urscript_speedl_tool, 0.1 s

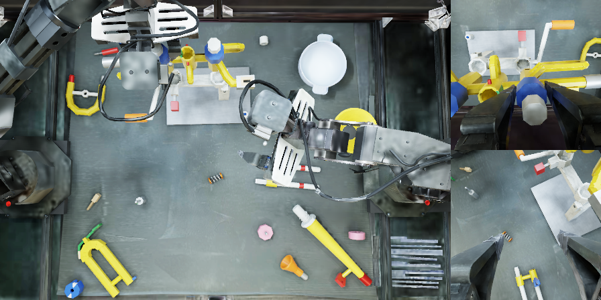R 54 582 73, -66 74 16, 34 10 94, 62. L -104 554 207, 0 98 -19, -100 -1 -7, 33. Camera 857, 2 100 8, 100 -2 0

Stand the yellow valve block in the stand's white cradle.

speedl(in_tool([-0.001, 0.000, 0.003, 0.00, 0.00, 0.00]), a=5) # right
rq_move(0) # right
speedl(in_tool([0.001, 0.003, -0.011, -0.02, 0.10, 0.04]), a=5) # left
rq_move(255) # left
